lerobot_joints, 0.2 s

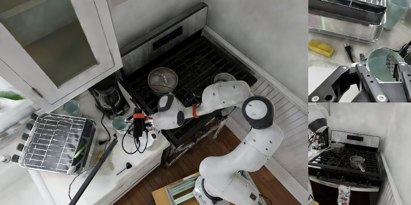R joints -61 51 80 -135 -147 181 -109, 439 340 182, 36 77 -53, 93 -34 14, 40. Camera 50 316 1198, 41 -16 -90, -37 -93 0
{"j1.pos": -60.7, "j2.pos": 50.9, "j3.pos": 80.0, "j4.pos": -135.0, "j5.pos": -146.6, "j6.pos": 180.8, "j7.pos": -108.9, "grip.pos": 45}

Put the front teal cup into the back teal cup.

{"j1.pos": -59.2, "j2.pos": 52.0, "j3.pos": 78.8, "j4.pos": -134.5, "j5.pos": -147.2, "j6.pos": 179.7, "j7.pos": -109.0, "grip.pos": 45}
